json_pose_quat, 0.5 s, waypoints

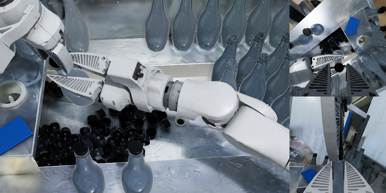R 569 162 340, 42 90 -12, 88 -36 32, 34. L 547 159 390, 29 -13 -95, 57 82 7, 49. Camera 20 17 981, 59 -3 -81, -6 -100 0
{"right": {"position": [0.569, 0.162, 0.340], "rotation": [0.262, -0.556, -0.501, -0.609], "gripper": 0.034}, "left": {"position": [0.547, 0.159, 0.390], "rotation": [0.161, 0.302, 0.940, -0.016], "gripper": 0.049}}

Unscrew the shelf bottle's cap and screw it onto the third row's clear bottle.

{"right": {"rotation": [0.261, -0.557, -0.501, -0.609], "gripper": 0.000}, "left": {"position": [0.549, 0.159, 0.389], "rotation": [0.164, 0.302, 0.939, -0.013], "gripper": 0.036}}
